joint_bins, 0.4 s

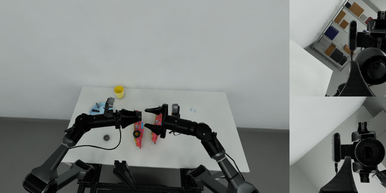R joints 33 58 -65 59 47 67, 164 -35 437, 28 93 -22, -62 1 -78, 62. L joints -22 61 -55 -94 58 54, 172 20 429, 16 -99 1, -78 -12 62, 45. Camera -134 -39 1023, 57 3 -82, 5 -100 -1

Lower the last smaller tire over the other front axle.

141 136 125 121 116 134 162 128 128 128 128 128 128 86
